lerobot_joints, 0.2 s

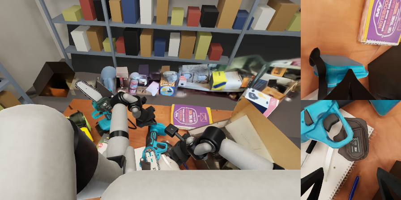R joints 4 44 -42 -129 22 63 4, 360 -54 75, 28 31 -91, 73 -68 -1, 75. L joints -1 -9 6 -90 33 87 3, 503 35 88, 14 -61 -78, 7 -78 62, 0. Torso joints 709. Base. Camera 62 62 702, 70 0 -72, 0 -100 0
{"right_j1.pos": 3.6, "right_j2.pos": 43.7, "right_j3.pos": -41.6, "right_j4.pos": -128.7, "right_j5.pos": 21.8, "right_j6.pos": 63.3, "right_j7.pos": 3.8, "right_grip.pos": 83, "left_j1.pos": -0.7, "left_j2.pos": -8.7, "left_j3.pos": 6.3, "left_j4.pos": -89.7, "left_j5.pos": 33.2, "left_j6.pos": 87.3, "left_j7.pos": 3.4, "left_grip.pos": 0, "t1.pos": 709.3, "forward.pos": 0.0, "left.pos": 0.0, "turn_left.pos": 0.0}

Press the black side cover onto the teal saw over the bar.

{"right_j1.pos": 3.7, "right_j2.pos": 43.4, "right_j3.pos": -41.5, "right_j4.pos": -128.5, "right_j5.pos": 21.6, "right_j6.pos": 63.6, "right_j7.pos": 4.0, "right_grip.pos": 83, "left_j1.pos": -0.2, "left_j2.pos": -9.3, "left_j3.pos": 6.6, "left_j4.pos": -89.4, "left_j5.pos": 32.6, "left_j6.pos": 87.5, "left_j7.pos": 4.5, "left_grip.pos": 0, "t1.pos": 709.3, "forward.pos": 0.0, "left.pos": 0.0, "turn_left.pos": 0.0}
